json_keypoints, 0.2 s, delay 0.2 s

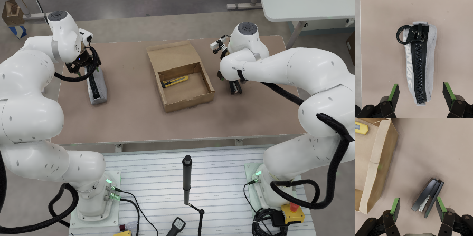R 450 -233 98, 13 4 -99, 60 -80 4, 65. L 476 418 127, 0 -1 -100, 29 -96 1, 81. Camera -272 22 1138, 43 -1 -90, -5 -100 -2
{"right": {"points": [435.1, -238.2, 216.5, 424.9, -199.2, 95.7, 476.0, -267.5, 99.5]}, "left": {"points": [475.3, 418.9, 246.7, 490.2, 369.6, 127.1, 461.1, 466.7, 126.4]}}

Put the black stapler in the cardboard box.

{"right": {"points": [448.9, -278.5, 185.3, 440.2, -236.1, 65.5, 458.9, -319.6, 65.1]}, "left": {"points": [475.1, 419.0, 246.6, 490.0, 369.6, 126.9, 460.9, 466.8, 126.2]}}
